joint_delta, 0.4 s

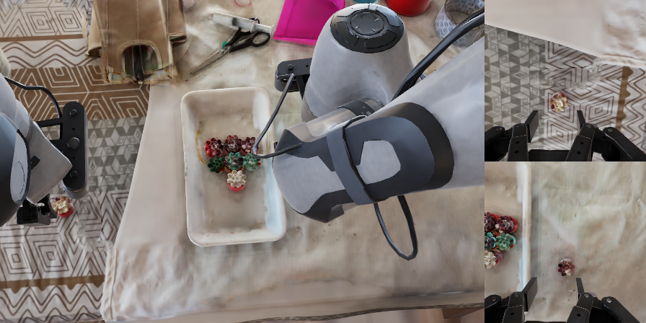R joints 9 -4 15 -163 3 159 16, 334 -161 72, 0 -1 -100, 7 -100 1, 54. L joints 29 -8 -44 -168 -17 162 89, 324 243 62, -1 0 -100, -100 -3 1, 54. Camera 17 -6 849, 40 -5 -92, -8 -100 2

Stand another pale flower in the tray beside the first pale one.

R495499487483513518461499 L500500500500500500500499
